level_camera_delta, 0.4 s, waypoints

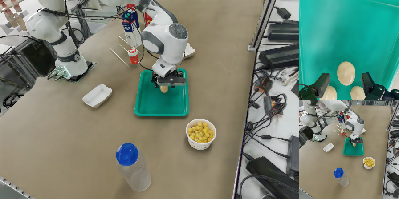R -2 687 671, -17 96 21, -98 -16 -7, 64. Camera 728, -9 76 65, 99 12 0

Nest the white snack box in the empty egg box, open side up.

R469455484502490494499
